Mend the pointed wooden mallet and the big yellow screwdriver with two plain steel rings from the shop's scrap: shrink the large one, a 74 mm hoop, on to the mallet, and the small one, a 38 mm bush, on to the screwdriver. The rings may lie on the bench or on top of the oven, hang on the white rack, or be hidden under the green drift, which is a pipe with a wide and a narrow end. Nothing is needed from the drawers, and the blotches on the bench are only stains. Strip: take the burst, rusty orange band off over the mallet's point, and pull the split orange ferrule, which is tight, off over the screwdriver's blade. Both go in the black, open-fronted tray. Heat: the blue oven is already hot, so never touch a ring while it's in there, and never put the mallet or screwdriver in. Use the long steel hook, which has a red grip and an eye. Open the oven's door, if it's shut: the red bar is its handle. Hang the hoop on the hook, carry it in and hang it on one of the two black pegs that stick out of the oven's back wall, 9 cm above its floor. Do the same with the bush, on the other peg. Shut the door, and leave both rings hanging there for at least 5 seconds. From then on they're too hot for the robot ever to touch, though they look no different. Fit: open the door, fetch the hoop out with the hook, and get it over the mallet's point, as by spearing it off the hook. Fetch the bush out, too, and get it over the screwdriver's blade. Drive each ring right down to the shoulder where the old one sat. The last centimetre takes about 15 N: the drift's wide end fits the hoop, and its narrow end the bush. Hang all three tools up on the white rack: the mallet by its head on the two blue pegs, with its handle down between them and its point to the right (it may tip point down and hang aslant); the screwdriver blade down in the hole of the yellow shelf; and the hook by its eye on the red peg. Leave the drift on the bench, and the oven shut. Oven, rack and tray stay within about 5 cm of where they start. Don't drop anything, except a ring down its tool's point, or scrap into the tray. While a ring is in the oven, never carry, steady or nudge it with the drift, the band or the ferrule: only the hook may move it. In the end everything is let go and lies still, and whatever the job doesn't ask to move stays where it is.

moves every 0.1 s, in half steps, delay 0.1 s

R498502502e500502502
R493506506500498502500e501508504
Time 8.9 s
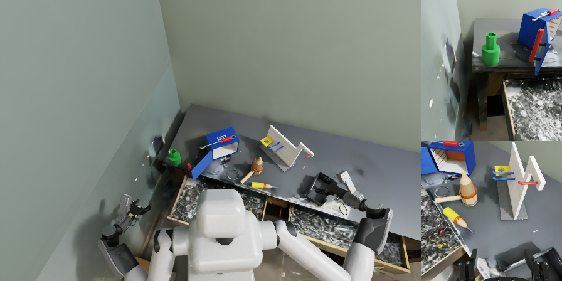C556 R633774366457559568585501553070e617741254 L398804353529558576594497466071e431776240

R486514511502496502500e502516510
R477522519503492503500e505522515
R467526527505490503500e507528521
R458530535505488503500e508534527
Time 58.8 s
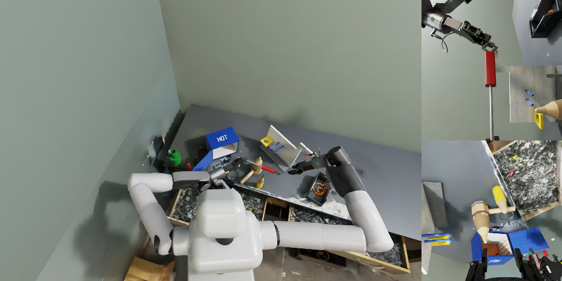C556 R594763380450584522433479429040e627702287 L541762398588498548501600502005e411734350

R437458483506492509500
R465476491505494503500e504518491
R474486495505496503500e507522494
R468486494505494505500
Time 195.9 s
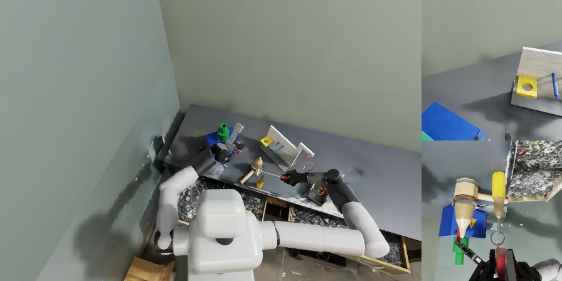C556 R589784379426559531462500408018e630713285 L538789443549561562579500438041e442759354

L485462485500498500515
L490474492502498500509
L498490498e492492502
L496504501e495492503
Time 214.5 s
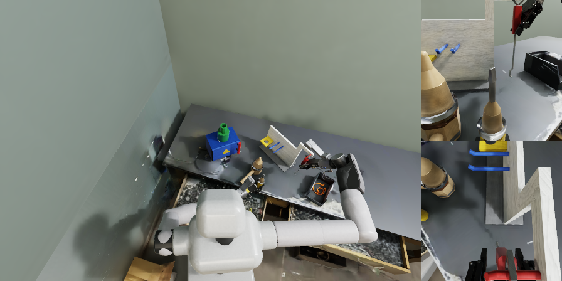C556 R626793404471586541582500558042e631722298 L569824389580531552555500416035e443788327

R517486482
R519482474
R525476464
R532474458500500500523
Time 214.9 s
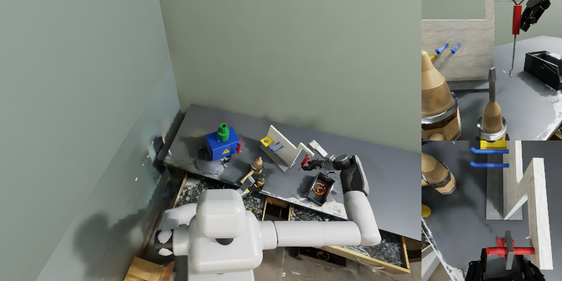C556 R629789399470586541582500558042e631718295 L569824389580531552555500416035e443788327

R531474461500500500523
R519484475500502498514
R509492492
hold
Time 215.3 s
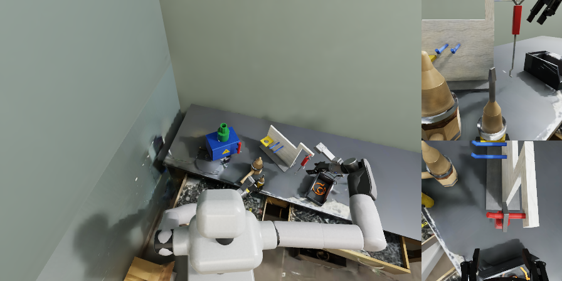C556 R634786394471586541582500557064e630712291 L569824389580531552555500416035e443788327

hold
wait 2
R484504493499498506500e500502498
R442516478494494520500e501510494
R389526458487488535500e502520491
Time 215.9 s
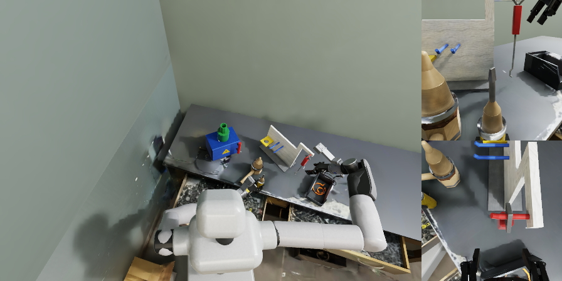C556 R631786392467585540581504558064e630713290 L569824389580531552555500416035e443788327

R352526446483484545500e504528491
R341516444483482546500e505532493
R359502450486482542500e503528495
R407496468492488528500e502518500
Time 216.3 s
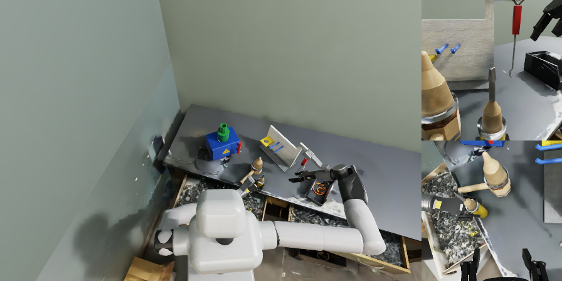C556 R603791381440575526570534563064e631717288 L569824389580531552555500416035e443788327

R459496490497494513500e500510502
R488498501
R496500501
hold
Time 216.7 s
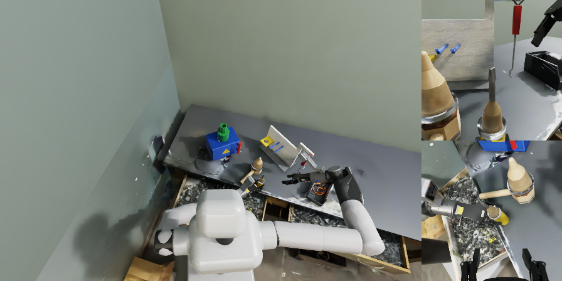C556 R595790378432570522564542565064e631719288 L569824389580531552555500416035e443788327

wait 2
R494504509502500500500e501504506
R481510537508498498500e503514522
R458516574518496498500e506528546
R433518606526494499500e504540567
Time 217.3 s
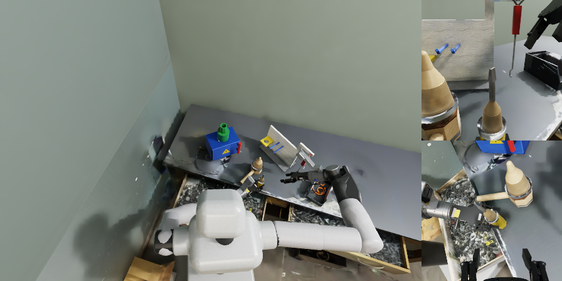C556 R593792383433570524564538567064e631721292 L569824389580531552555500416035e443788327

R407516630533494501500e497548584
R382506648538496504500e491554600
R361492654540498506500e478556609
R340476652541498510500e467558613
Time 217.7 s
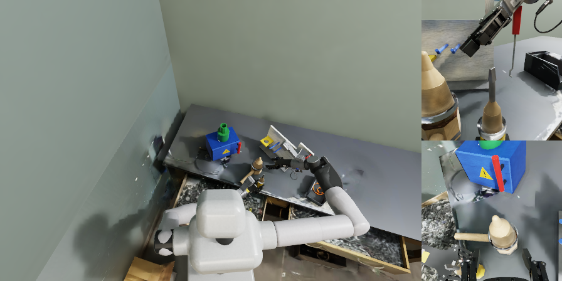C556 R575794411433562540563520575064e630731308 L569824389580531552555500416035e443788327

R327462641540500514500e455554614
R324446625536502517500e445548608
R329438602530504518500e439540597
R345436580526506517500e440532582
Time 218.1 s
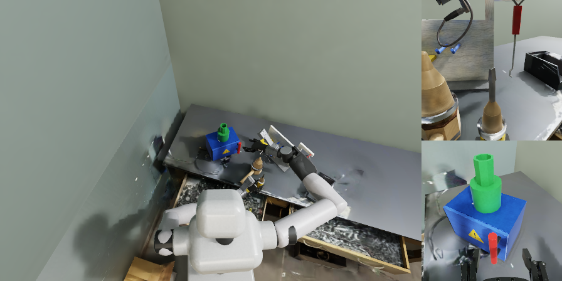C556 R542786440429542557564504577064e621741329 L569824389580531552555500416035e443788327

R369440558522504516500e445522567
R402452539515504513500e455516548
R441472523508502509500e471510529
R475488507e488504511
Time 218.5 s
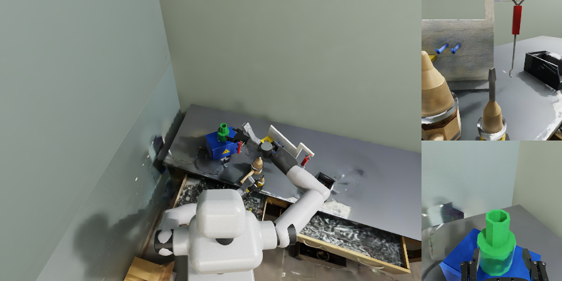C556 R519776451428527564566500575064e612745342 L569824389580531552555500416035e443788327

R497494505
R500496502
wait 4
R491502508
R483504518
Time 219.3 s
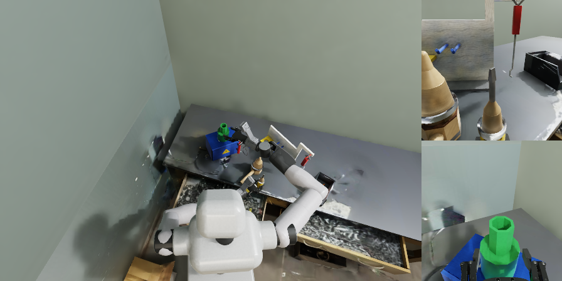C556 R517775452428526564566500575064e610746343 L569824389580531552555500416035e443788327

R480506521
R479508519
R479510519
R484510514
